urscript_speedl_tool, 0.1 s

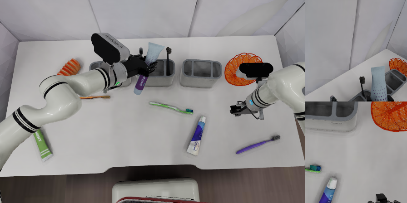R 314 765 196, -1 100 1, 100 1 2, 0. L -8 632 335, 59 59 55, 74 -12 -66, 31. Camera 877, 1 95 30, 100 -1 0

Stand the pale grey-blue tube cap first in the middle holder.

speedl(in_tool([0.000, 0.000, 0.000, 0.00, 0.00, 0.00]), a=5) # right
rq_move(255) # right
speedl(in_tool([0.069, -0.025, 0.042, 0.26, 0.59, -0.11]), a=5) # left
rq_move(255) # left
